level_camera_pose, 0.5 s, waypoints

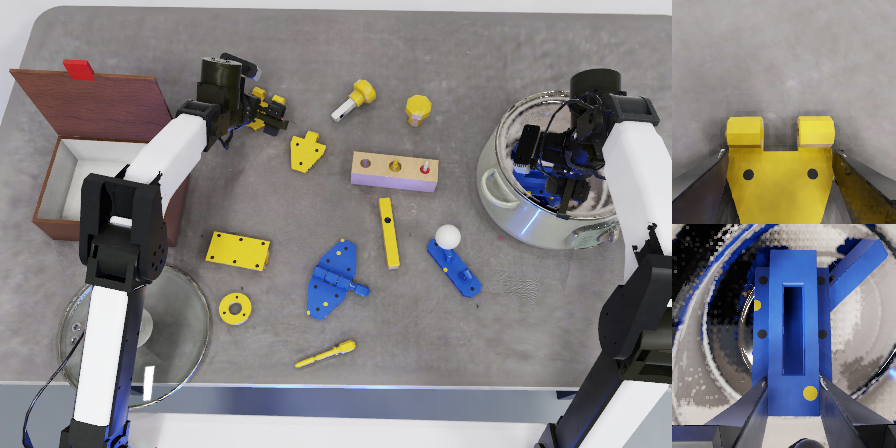R 368 767 424, 17 97 20, 34 -25 91, 28. L -132 870 639, 31 71 64, 90 0 -44, 63. Camera 882, 1 91 41, 100 -1 0
R592692356517597520534475591028 L467717410531571564590500456063

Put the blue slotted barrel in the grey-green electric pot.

R592691356517597520533475591040 L467717410531571564590500456022
